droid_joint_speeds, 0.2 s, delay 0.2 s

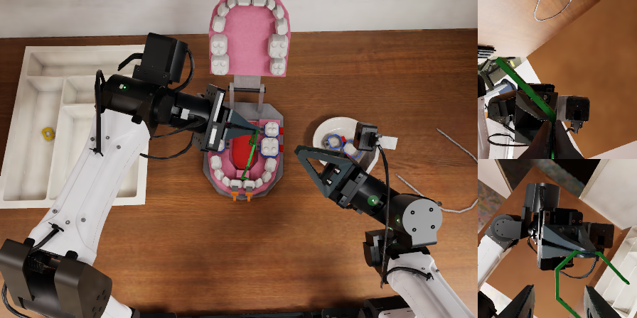R joints 6 62 18 66 -52 75, 266 -88 319, 49 84 23, 57 -10 -82, 34. L joints -19 98 95 -58 62 -86, 318 -9 309, -7 -91 -41, 80 -30 51, 3. Camera 32 30 906, 36 -2 -93, -3 -100 1

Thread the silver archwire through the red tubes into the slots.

[-0.70, -0.82, -0.10, -1.51, 0.48, -1.14, 0.73, -0.23, 0.03, -0.17, 0.10, -0.78, 1.20, 1.00]
